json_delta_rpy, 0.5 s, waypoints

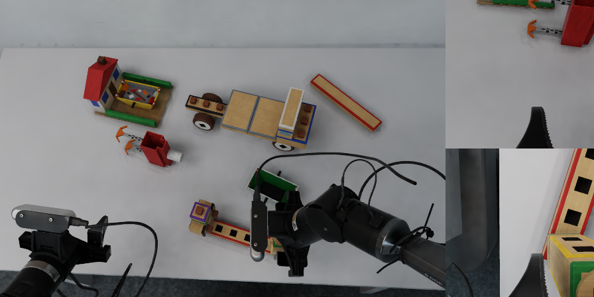R 157 -67 90, 2 27 -96, 100 -1 1, 57. L 172 275 173, 75 -11 -65, -16 -99 -2, 57. Camera 1 -6 849, 41 6 -91, 1 -100 -6

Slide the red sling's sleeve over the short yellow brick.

{"right": {"position": {"x": 4.9, "y": -10.1, "z": 73.2}, "rotation": {"roll": 1.5, "pitch": -1.1, "yaw": -0.3}, "grip": 0.58}, "left": {"position": {"x": 0.0, "y": -0.1, "z": 0.0}, "grip": 0.58}}
